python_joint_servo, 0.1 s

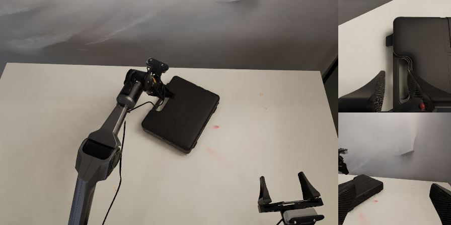R joints 6 2 -1 1 5 -2, 183 -274 251, 99 13 1, 13 -99 1, 100. L joints -18 141 -131 -8 58 11, 556 80 112, 41 -24 -88, -49 -87 1, 28. Camera -15 25 1008, 47 2 -88, 2 -100 -1
right.servo_j([0.106, 0.037, -0.026, 0.025, 0.087, -0.037])
right.gripper.move(0.100)
left.servo_j([-0.322, 2.469, -2.285, -0.135, 1.010, 0.194])
left.gripper.move(0.028)

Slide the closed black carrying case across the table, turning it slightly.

left.servo_j([-0.327, 2.660, -2.601, -0.111, 1.195, 0.165])
